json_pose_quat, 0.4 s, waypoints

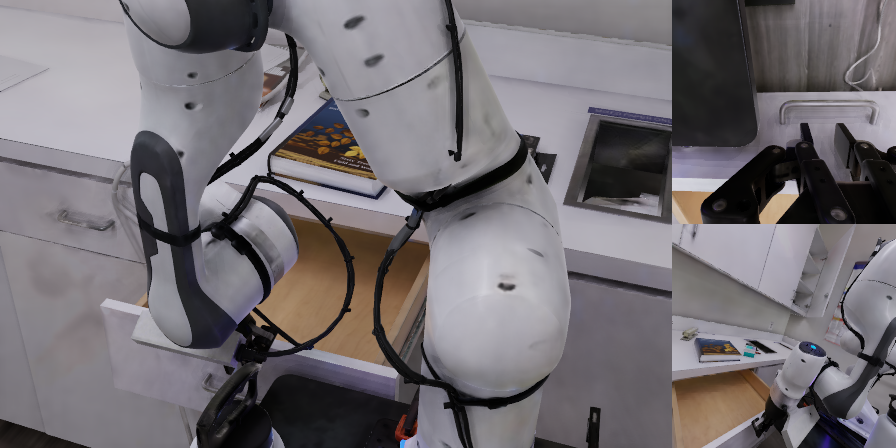R 195 345 -76, 22 -7 -97, 7 100 -5, 27. Camera -622 -76 736, 79 28 -54, 33 -94 0
{"arm": {"position": [0.195, 0.345, -0.076], "rotation": [0.111, 0.031, 0.993, -0.031], "gripper": 0.027}}

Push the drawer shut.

{"arm": {"position": [0.195, 0.377, -0.077], "rotation": [0.105, 0.009, 0.994, -0.003]}}
